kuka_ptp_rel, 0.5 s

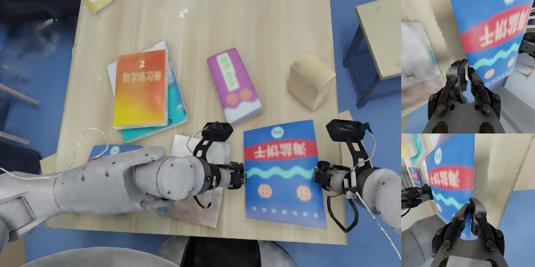R joints -51 -3 19 -115 17 3 27, 300 -262 105, 27 52 -81, 12 -85 -51, 0. L joints 46 -70 -13 -103 -6 54 -27, 279 -100 95, 14 -51 -85, -11 -86 50, 0. Camera 190 -177 869, 23 23 -94, 10 -97 -22

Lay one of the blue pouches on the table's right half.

R: PTP_REL {A1 -3.58, A2 -7.08, A3 -3.42, A4 13.31, A5 -3.52, A6 -7.43, A7 -4.54}
L: PTP_REL {A1 3.66, A2 -7.90, A3 1.24, A4 16.54, A5 5.31, A6 -10.43, A7 0.12}
